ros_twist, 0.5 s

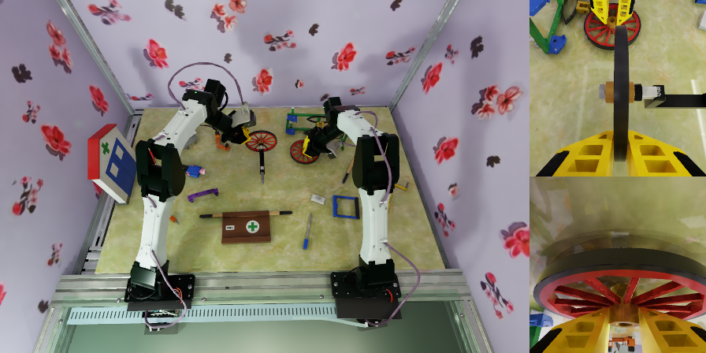R 491 -172 29, 8 51 -86, -99 14 -1, 21. L 473 49 131, 1 -70 -71, -100 -2 1, 8. Camera -106 -5 847, 50 -1 -86, -1 -100 0

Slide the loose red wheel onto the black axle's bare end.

right_twist: {linear: {x: -0.078, y: -0.024, z: 0.143}, angular: {x: -0.09, y: -0.06, z: 0.08}}
right_gripper: {position: 0.000}
left_twist: {linear: {x: 0.000, y: 0.000, z: -0.005}, angular: {x: 0.00, y: 0.01, z: 0.00}}
left_gripper: {position: 0.000}
